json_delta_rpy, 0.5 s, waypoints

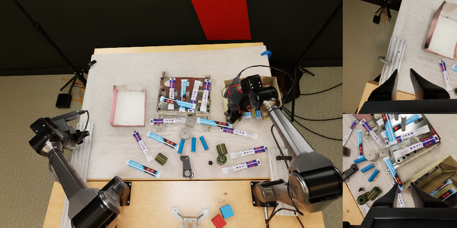R 310 -170 126, 19 36 -91, 84 -53 -3, 28. L 196 445 151, 30 9 -95, 31 -95 1, 28. Camera -38 -1 955, 38 8 -92, 0 -100 -8

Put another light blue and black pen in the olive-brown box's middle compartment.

{"right": {"position": {"x": -14.8, "y": 49.9, "z": -28.5}, "rotation": {"roll": -0.3, "pitch": -0.5, "yaw": 24.2}, "grip": 0.29}, "left": {"position": {"x": -0.1, "y": -0.1, "z": -0.2}, "grip": 0.29}}
